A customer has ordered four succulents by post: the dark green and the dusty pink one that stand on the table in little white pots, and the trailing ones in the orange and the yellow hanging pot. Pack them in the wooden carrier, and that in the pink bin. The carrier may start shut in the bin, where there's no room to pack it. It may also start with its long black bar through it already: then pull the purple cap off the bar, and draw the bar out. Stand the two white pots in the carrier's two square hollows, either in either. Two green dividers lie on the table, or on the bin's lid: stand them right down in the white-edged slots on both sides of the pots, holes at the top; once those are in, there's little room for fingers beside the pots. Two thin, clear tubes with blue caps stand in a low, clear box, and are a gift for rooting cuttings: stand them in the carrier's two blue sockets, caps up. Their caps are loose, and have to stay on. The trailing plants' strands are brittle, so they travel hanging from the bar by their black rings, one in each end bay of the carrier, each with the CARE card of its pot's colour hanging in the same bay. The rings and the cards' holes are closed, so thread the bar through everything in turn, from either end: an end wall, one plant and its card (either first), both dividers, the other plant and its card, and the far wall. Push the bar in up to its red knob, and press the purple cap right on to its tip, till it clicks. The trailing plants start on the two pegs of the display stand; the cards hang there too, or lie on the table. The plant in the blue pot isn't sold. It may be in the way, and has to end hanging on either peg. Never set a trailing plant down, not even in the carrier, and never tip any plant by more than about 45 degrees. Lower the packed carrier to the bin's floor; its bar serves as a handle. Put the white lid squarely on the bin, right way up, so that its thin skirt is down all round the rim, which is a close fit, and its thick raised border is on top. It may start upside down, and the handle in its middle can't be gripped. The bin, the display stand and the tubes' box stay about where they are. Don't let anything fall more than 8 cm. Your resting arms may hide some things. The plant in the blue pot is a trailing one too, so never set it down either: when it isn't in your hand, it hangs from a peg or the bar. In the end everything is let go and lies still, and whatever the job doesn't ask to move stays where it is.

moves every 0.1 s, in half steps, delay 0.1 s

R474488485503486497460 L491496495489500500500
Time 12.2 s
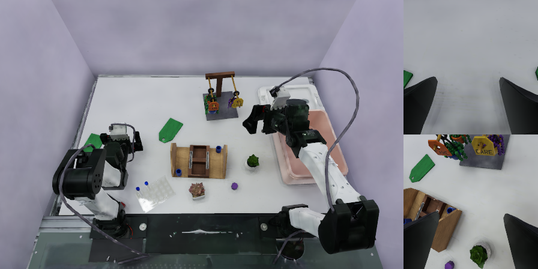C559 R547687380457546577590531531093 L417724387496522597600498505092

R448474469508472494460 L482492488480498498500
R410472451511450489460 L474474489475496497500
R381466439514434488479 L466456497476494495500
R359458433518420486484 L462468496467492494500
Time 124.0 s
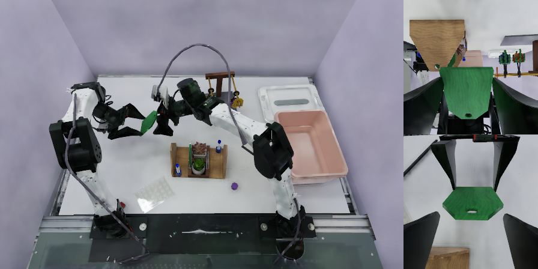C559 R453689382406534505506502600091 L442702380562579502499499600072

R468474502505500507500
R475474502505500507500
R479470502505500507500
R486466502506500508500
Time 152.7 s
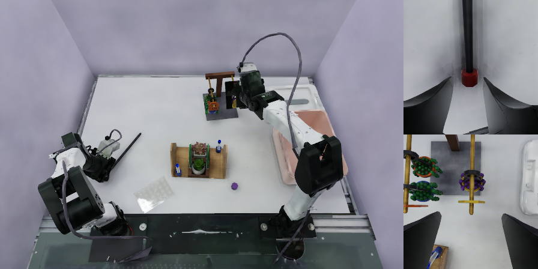C559 R536691407493561579600499509087 L398735342518595525587496451044

L501508497
hold
hold
hold
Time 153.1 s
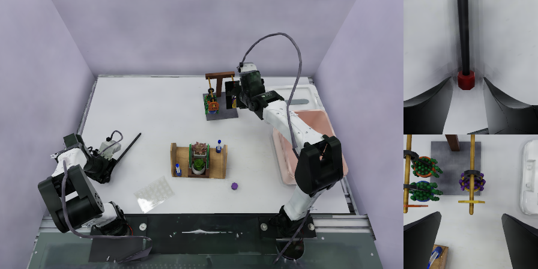C559 R536691407493561579600499509087 L398736342518595525587496452044

hold
hold
L501500497499500498460
L502500499499500498460
L502500499499500498468
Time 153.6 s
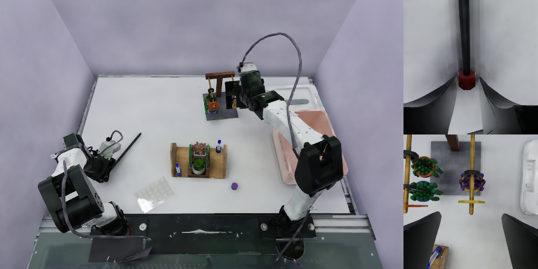C559 R536691407493561579600499509087 L398736342518595525587496452027

L502500499500500500479
L502500499500500500479
L502500499500500500479
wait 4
R499512509500500500474
R498522516502500499474
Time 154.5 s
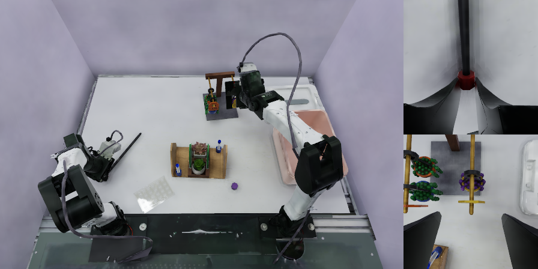C559 R536691407493561579600499509084 L398736342518595524587496452022

R498530520502500499481
R498524520
R499520518
R502520516
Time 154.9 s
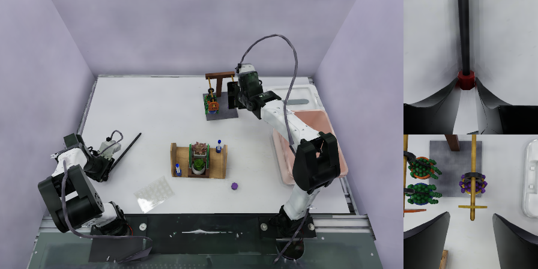C559 R536694409494561579600499509062 L398736342518595524588496452022

R502522516
R504524516
R504526516
R506526515
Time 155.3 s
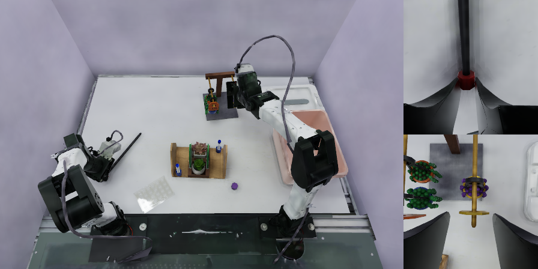C559 R535696411494561579600500508062 L398736342518595525587496452022

R505522511
R506518508
R506512504
R505512502
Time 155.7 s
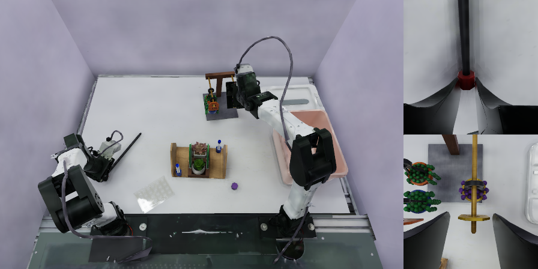C559 R535697412494561579600500508062 L398736342518595525587496452022

R507512501
R507512501
R507512501
R503506501
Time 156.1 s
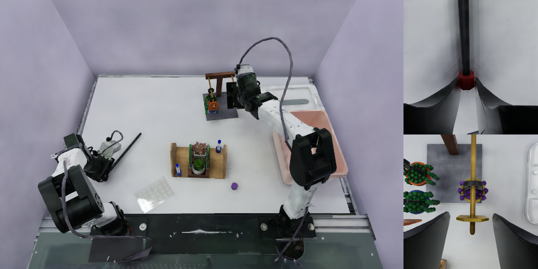C559 R536698412494561579600499508062 L398736342518595525587496452022

hold
hold
hold
hold
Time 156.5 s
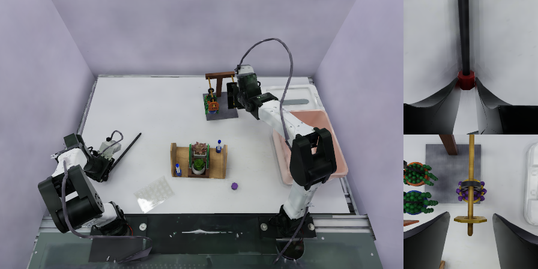C559 R536699413494560580600499508062 L398736342518595525587496452022

hold
R499502498498500501460
R499502498498500501460
R499502498500500500460
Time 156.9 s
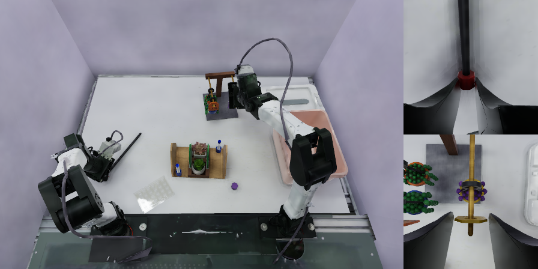C559 R536699413494560580600499509046 L398736342518595525587496452022

R500502500499502498460
R499500498499502498460
R499502498499502498460
R502502499
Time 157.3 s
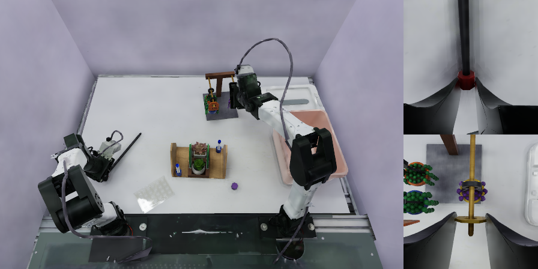C559 R536699413494560580600499509041 L398736342518595525587496452022

R504500500
R504502500
hold
R499488492507500501490 L502486495497500497490
R497476482514500503490 L506472489496500495490
R500480459512500502490 L505452491497508497490
R503482434507500501490 L504432498497514499490
R507474419498500501490 L502420525503542501490
R509466416493498499490 L504420540504566500490
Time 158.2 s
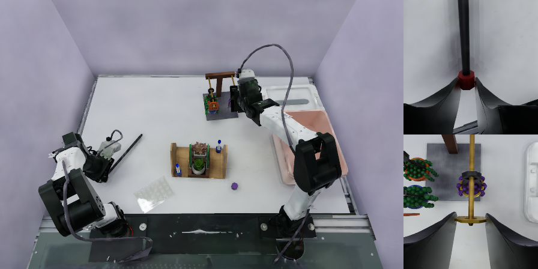C559 R536699406494558581600498509041 L399730340520596521585494448022

R475426435498478501490 L513430551506586498490
R441394447503458503490 L519442551501594493490
R390404448507428506490 L525450550500598489490
R349420448509406507490 L525448550500600489490
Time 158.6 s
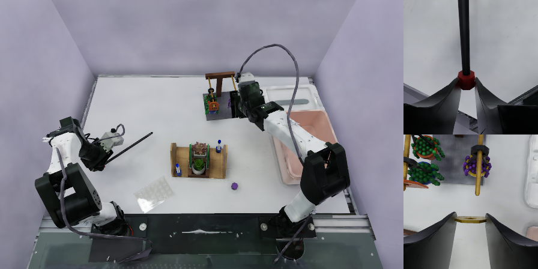C559 R532691399485560579598498520041 L399720349526596513558495419022

R335450430507392506490 L526448552502600488490
R332468418503386503490 L526446552502598488490
R334472418502386504490 L523452549502584490490
R335480417502386504490 L518458549501570493490
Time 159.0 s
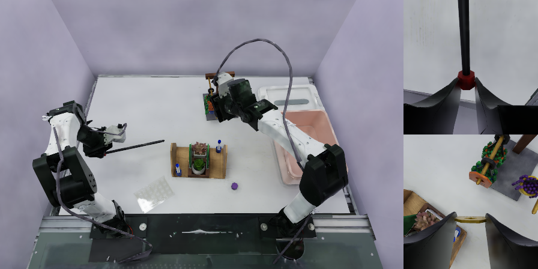C559 R512688392455560566582498558041 L401714359530595503522496403022

R339484415500386504490 L516472528500546494490
R344482411500386504490 L511484511498528494490
R356488419500396506490 L507494497495514493490
R368494423501406508490 L504494494496508495490
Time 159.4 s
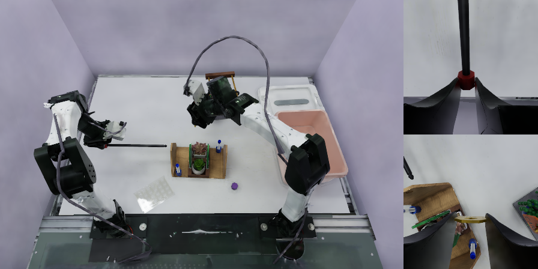C559 R485689383427561531539499592041 L402710364531595497499497400022

R402512441501428508490 L504494498498504494490
R430522457501448508490 L503494501
R462510472501468508490 L502496504
R477488481502478510490 L503498503
